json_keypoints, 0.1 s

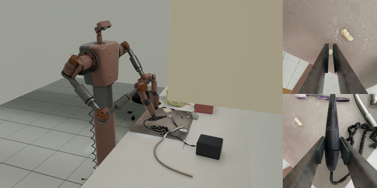R 473 -95 71, 36 27 -89, 61 -80 0, 28. L 417 64 43, 1 1 -100, 57 -82 0, 7. Camera 941 -1680 859, -32 88 -34, 94 34 0
{"right": {"points": [429.8, -127.4, 178.1, 458.1, -76.0, 70.7, 486.9, -113.9, 70.7]}, "left": {"points": [416.0, 63.0, 163.3, 424.7, 52.7, 43.3, 409.2, 75.2, 43.3]}}

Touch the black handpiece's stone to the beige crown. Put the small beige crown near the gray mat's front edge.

{"right": {"points": [430.9, -123.8, 170.0, 465.1, -85.4, 61.2, 477.2, -101.4, 61.2]}, "left": {"points": [415.8, 62.8, 157.9, 422.5, 55.5, 37.9, 411.2, 72.0, 37.9]}}
